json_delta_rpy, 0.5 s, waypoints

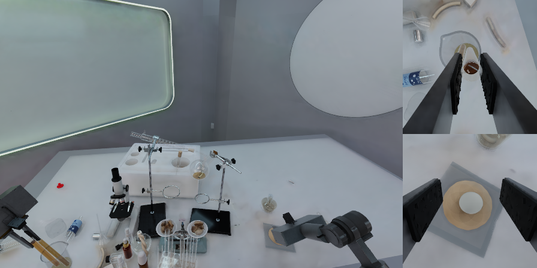R 610 -327 83, 67 7 -74, 30 -94 18, 55. L 444 562 180, 4 -36 -93, -98 15 -10, 17. Base. Camera 49 4 779, 90 2 -44, 3 -100 1

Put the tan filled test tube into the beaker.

{"right": {"position": {"x": -0.2, "y": 0.4, "z": 0.0}, "rotation": {"roll": 0.0, "pitch": 0.2, "yaw": -0.4}, "grip": 0.57}, "left": {"position": {"x": 1.3, "y": -5.4, "z": -18.7}, "rotation": {"roll": 0.2, "pitch": 0.7, "yaw": 0.4}, "grip": 0.17}}
